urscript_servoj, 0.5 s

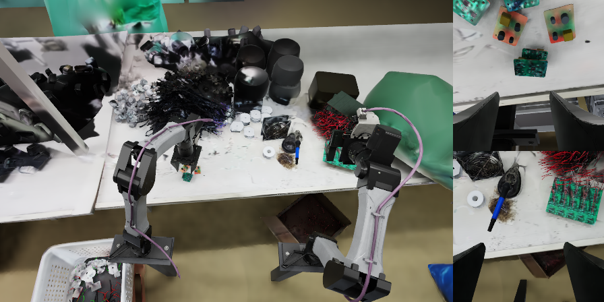R joints -17 59 75 -51 -15 -9, 279 -354 321, 84 1 -54, 1 -100 -1, 87. L joints -22 113 85 -63 -3 -14, 305 188 72, 0 5 -100, -14 -99 -5, 56. Camera -173 14 1003, 53 0 -85, 4 -100 2
servoj([-0.2929, 1.0282, 1.3144, -0.8833, -0.2567, -0.1611]) # right
rq_move(0) # right
servoj([-0.3776, 1.9642, 1.4879, -1.1073, -0.0469, -0.2412]) # left
rq_move(92) # left

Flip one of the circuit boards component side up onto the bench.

servoj([-0.3860, 1.9858, 1.4620, -1.0574, -0.0284, -0.2494]) # left
rq_move(91) # left
